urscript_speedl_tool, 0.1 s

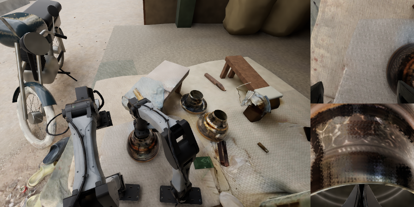R -76 682 377, -11 99 -4, 28 0 -96, 6. L -260 537 352, -18 91 38, 93 3 36, 79. Camera 802, 0 74 67, 100 -1 0

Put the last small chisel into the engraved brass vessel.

speedl(in_tool([-0.001, 0.004, 0.029, 0.00, 0.00, 0.00]), a=5) # right
rq_move(254) # right
speedl(in_tool([0.000, 0.000, 0.000, 0.00, 0.00, 0.00]), a=5) # left
rq_move(48) # left
